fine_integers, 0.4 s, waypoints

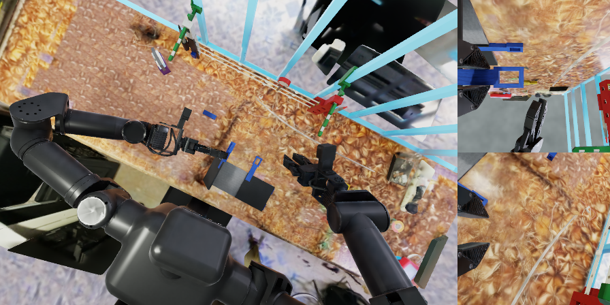R 387 -189 146, 18 42 -89, 60 -76 -24, 33. L 263 34 128, 23 -94 -27, 1 -28 96, 22. Camera 295 32 996, -1 -1 -100, 52 -86 0
38666,-18937,14619,-26171,-8249,-4394,3279,26289,3390,12756,18422,1721,2043,2192

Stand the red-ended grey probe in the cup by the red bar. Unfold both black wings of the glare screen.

36489,-17666,13481,-27025,-7408,-3897,3270,26301,3390,12763,18427,1711,2050,1548
